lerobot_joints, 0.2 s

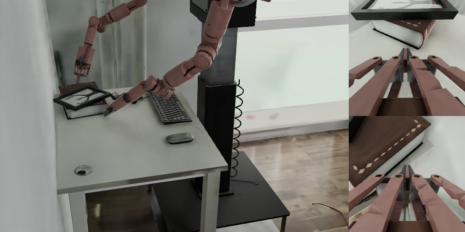R joints -68 62 82 -36 84 53 -86, 588 -380 33, 35 45 -82, 79 -61 0, 0. L joints -104 -124 105 -31 73 2 -48, 485 -44 23, 49 -60 -63, -78 -62 -1, 0. Torso joints 236. Base. Head 0 52. Camera 612 1663 867, -22 -86 -45, -97 24 0
{"right_j1.pos": -68.0, "right_j2.pos": 61.9, "right_j3.pos": 81.5, "right_j4.pos": -36.1, "right_j5.pos": 83.7, "right_j6.pos": 53.2, "right_j7.pos": -85.6, "right_grip.pos": 0, "left_j1.pos": -104.2, "left_j2.pos": -123.8, "left_j3.pos": 105.4, "left_j4.pos": -30.6, "left_j5.pos": 72.6, "left_j6.pos": 2.3, "left_j7.pos": -47.9, "left_grip.pos": 0, "t1.pos": 235.9, "forward.pos": 0.0, "left.pos": 0.0, "turn_left.pos": 0.0, "pan.pos": 0.0, "tilt.pos": 51.6}

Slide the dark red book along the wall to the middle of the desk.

{"right_j1.pos": -68.3, "right_j2.pos": 62.1, "right_j3.pos": 80.8, "right_j4.pos": -38.5, "right_j5.pos": 82.9, "right_j6.pos": 52.8, "right_j7.pos": -82.8, "right_grip.pos": 0, "left_j1.pos": -106.6, "left_j2.pos": -127.1, "left_j3.pos": 96.8, "left_j4.pos": -28.0, "left_j5.pos": 74.1, "left_j6.pos": 1.0, "left_j7.pos": -42.1, "left_grip.pos": 0, "t1.pos": 233.5, "forward.pos": 0.0, "left.pos": 0.0, "turn_left.pos": 0.0, "pan.pos": 0.0, "tilt.pos": 51.6}
